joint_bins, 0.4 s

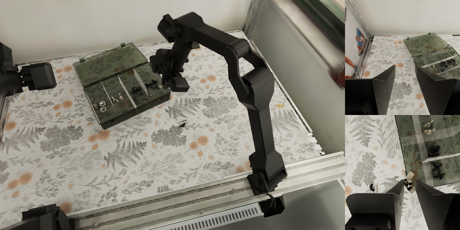R joints 22 123 110 -71 -22 -72, 385 -81 115, -5 38 -92, 100 10 -1, 16. L joints -1 71 74 -46 0 0, 352 300 282, 74 -1 -67, -2 -100 -1, 35. Camera -119 7 716, 52 -12 -84, -23 -97 0

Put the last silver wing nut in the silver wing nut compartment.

130 130 130 132 132 143 0 128 128 128 128 128 128 104
